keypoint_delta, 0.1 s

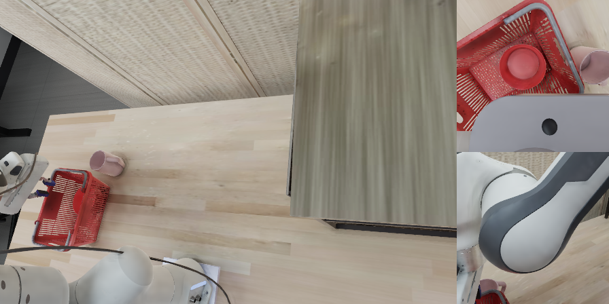R -941 655 209, 2 100 5, 63 -5 78, 30. Camera 869, -38 87 32, 91 40 0

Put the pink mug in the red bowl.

R512501539486500504513501489
